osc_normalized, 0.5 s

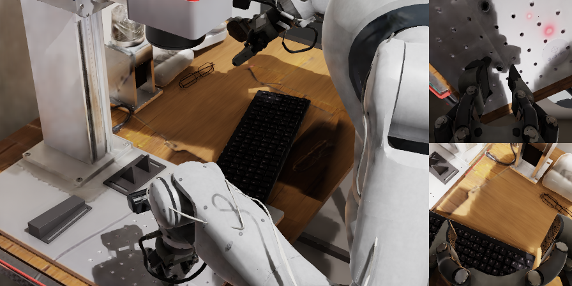R 354 -340 189, 79 23 -57, 29 -96 2, 121. L 332 184 45, 20 -24 -95, -77 -64 0, 22. Camera 80 934 921, 19 -77 -61, -97 -24 0

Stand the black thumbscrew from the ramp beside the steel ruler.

[0.000, 0.000, 0.000, 0.000, 0.000, 0.000, -1.00, 0.000, 0.002, -0.077, -0.001, 0.001, 0.001, 0.63]
